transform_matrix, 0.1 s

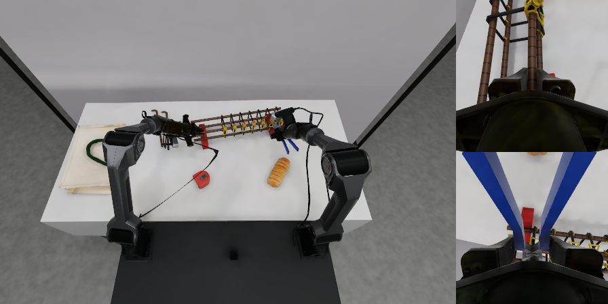R 433 -244 162, 54 8 -84, -27 96 -9, 43. L 468 116 110, 32 -66 -68, -95 -19 -26, 12. Camera -161 3 1003, 51 -1 -86, -1 -100 1
right matrix: -0.795 -0.274 0.541 0.433 -0.277 0.958 0.078 -0.244 -0.539 -0.088 -0.837 0.162; gripper: 0.043
left matrix: -0.045 -0.947 0.318 0.468 -0.724 -0.188 -0.664 0.116 0.688 -0.260 -0.677 0.110; gripper: 0.012

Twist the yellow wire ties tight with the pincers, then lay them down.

right matrix: -0.837 -0.121 0.534 0.431 -0.063 0.990 0.125 -0.238 -0.543 0.071 -0.836 0.159; gripper: 0.000
left matrix: -0.045 -0.947 0.318 0.468 -0.725 -0.188 -0.663 0.116 0.688 -0.260 -0.678 0.110; gripper: 0.000
